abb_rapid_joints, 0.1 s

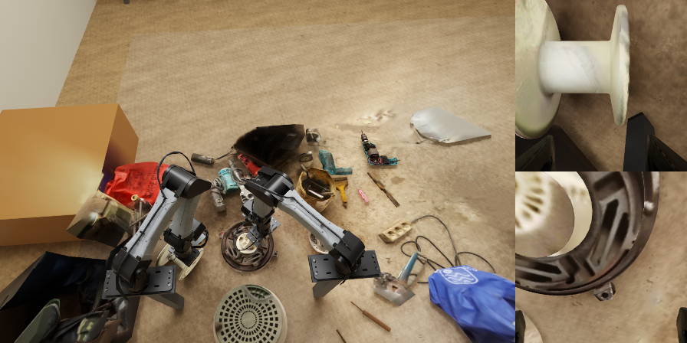R joints 44 174 80 3 0 5, 235 -83 155, 0 0 -100, 63 -78 0, 97. L joints -37 160 31 38 -12 2, 148 242 240, 11 17 -98, -62 -76 -20, 59. Camera -198 -37 1412, 52 -3 -85, -7 -100 -1
T_ROB_R: MoveAbsJ [43.7,173.6,80.2,3.2,0.1,5.2], vmax, fine, tool0;
T_ROB_R: g_MoveTo 97.2;
T_ROB_L: MoveAbsJ [-36.7,159.7,31.3,37.8,-11.9,2.3], vmax, fine, tool0;
T_ROB_L: g_MoveTo 59.3;

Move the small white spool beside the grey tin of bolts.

T_ROB_R: MoveAbsJ [50.0,173.4,91.3,-8.8,0.1,1.4], vmax, fine, tool0;
T_ROB_R: g_MoveTo 98.1;
T_ROB_L: MoveAbsJ [-37.9,165.9,35.0,41.3,-13.5,1.1], vmax, fine, tool0;
T_ROB_L: g_MoveTo 58.5;
